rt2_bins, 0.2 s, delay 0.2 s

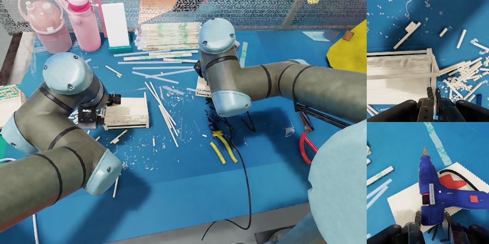R 527 -261 68, 23 -25 -94, -72 -69 0, 34. L 502 91 67, 34 -4 -94, 14 99 0, 5. Camera 90 -11 745, 42 -16 -89, -19 -98 9

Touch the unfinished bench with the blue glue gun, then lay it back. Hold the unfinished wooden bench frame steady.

0 128 128 136 128 128 128 255 128 128 128 128 128 128 254
